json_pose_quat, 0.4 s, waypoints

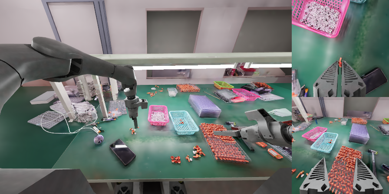R 166 -420 131, 71 18 -68, 25 -97 0, 118. L 289 100 51, 2 -5 -100, -97 -25 0, 12. Base. Camera -242 24 570, 88 0 -47, 0 -100 -1
{"right": {"position": [0.166, -0.420, 0.131], "rotation": [0.050, -0.909, -0.118, -0.396], "gripper": 0.118}, "left": {"position": [0.289, 0.100, 0.051], "rotation": [0.014, 0.792, -0.610, 0.022], "gripper": 0.012}, "base": [0.000, 0.000, 0.000]}

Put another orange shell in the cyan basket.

{"right": {"rotation": [0.051, -0.910, -0.118, -0.395]}, "left": {"position": [0.303, 0.010, 0.105], "rotation": [0.073, 0.843, -0.519, 0.122], "gripper": 0.000}}
